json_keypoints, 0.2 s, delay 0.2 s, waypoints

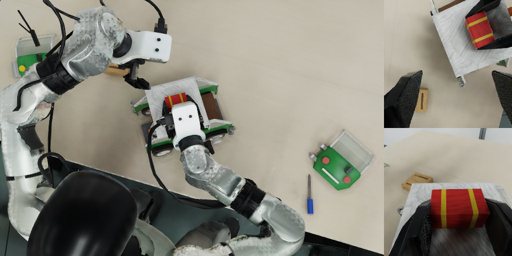R 319 12 170, 76 58 -28, 60 -80 -3, 46. L 337 73 248, 15 -38 -91, -97 -25 -5, 69. Camera 55 -128 928, 28 11 -95, 36 -93 0
{"right": {"points": [227.8, -57.4, 203.8, 299.4, 38.8, 170.9, 339.1, -13.9, 169.2]}, "left": {"points": [319.4, 117.8, 358.1, 294.2, 61.5, 246.0, 380.2, 83.8, 250.7]}}

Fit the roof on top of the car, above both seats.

{"right": {"points": [229.4, -59.9, 203.3, 317.2, 15.2, 169.2, 328.8, -1.1, 169.3]}, "left": {"points": [319.7, 118.2, 358.0, 294.0, 61.5, 246.0, 381.0, 84.2, 250.6]}}
